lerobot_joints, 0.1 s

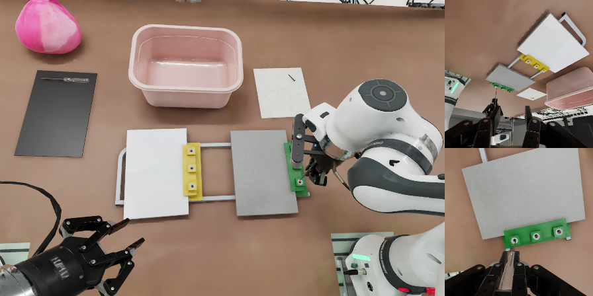R joints 50 -26 -12 -169 -8 140 -32, 232 -330 137, -6 -4 -100, 98 -21 -5, 10. L joints -75 -44 -14 -168 52 158 99, 65 97 318, 46 -58 -67, 78 62 0, 38. Camera 10 -9 859, 37 -11 -92, -4 -99 10
{"right_j1.pos": 50.2, "right_j2.pos": -26.5, "right_j3.pos": -12.1, "right_j4.pos": -168.6, "right_j5.pos": -7.9, "right_j6.pos": 139.5, "right_j7.pos": -32.1, "right_grip.pos": 12, "left_j1.pos": -75.2, "left_j2.pos": -43.7, "left_j3.pos": -14.0, "left_j4.pos": -167.6, "left_j5.pos": 51.8, "left_j6.pos": 157.5, "left_j7.pos": 99.1, "left_grip.pos": 45}

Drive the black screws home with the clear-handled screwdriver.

{"right_j1.pos": 50.2, "right_j2.pos": -26.9, "right_j3.pos": -12.0, "right_j4.pos": -168.7, "right_j5.pos": -7.9, "right_j6.pos": 139.4, "right_j7.pos": -32.0, "right_grip.pos": 0, "left_j1.pos": -75.2, "left_j2.pos": -43.7, "left_j3.pos": -14.0, "left_j4.pos": -167.6, "left_j5.pos": 51.8, "left_j6.pos": 157.5, "left_j7.pos": 99.1, "left_grip.pos": 45}
